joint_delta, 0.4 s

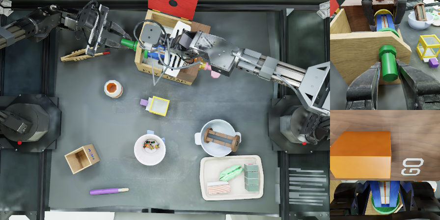R joints -27 16 1 4 47 -11, 217 4 125, 14 40 -91, -96 29 -2, 38. L joints 65 16 31 -86 71 134, 251 120 136, -27 -92 -27, -96 28 1, 22. Camera -8 -1 910, 6 0 -100, 1 -100 0

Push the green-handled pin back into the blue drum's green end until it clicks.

R501493511500494501482 L487509495488495503484
